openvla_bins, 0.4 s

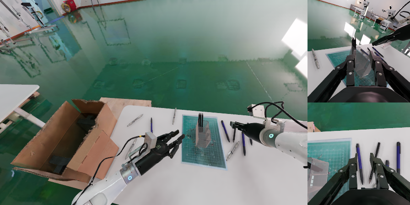R 441 117 638, 15 -1 99, 98 13 -15, 28. L 121 150 549, 81 -44 39, 55 32 -77, 31. Camera 707, -12 -65 -75

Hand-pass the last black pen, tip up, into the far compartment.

145 131 137 124 147 145 74 128 128 128 128 128 128 87
